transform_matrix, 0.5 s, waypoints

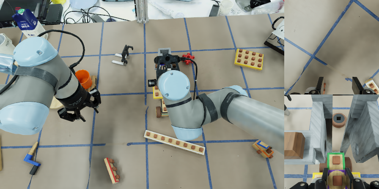R 546 -83 121, 51 1 -86, 1 -100 0, 31. L 385 192 201, -12 -8 -99, 58 -82 -1, 49. Camera 177 -20 802, 42 4 -91, -2 -100 -5
right matrix: 0.860 0.009 0.511 0.546 0.006 -1.000 0.008 -0.083 0.511 -0.004 -0.860 0.121; gripper: 0.031
left matrix: 0.809 0.576 -0.118 0.385 0.571 -0.817 -0.077 0.192 -0.140 -0.005 -0.990 0.201; gripper: 0.049

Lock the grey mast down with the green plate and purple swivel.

right matrix: 0.868 0.009 0.496 0.544 0.009 -1.000 0.001 -0.085 0.496 0.003 -0.868 0.119; gripper: 0.000
left matrix: 0.809 0.576 -0.118 0.385 0.571 -0.817 -0.077 0.192 -0.141 -0.005 -0.990 0.201
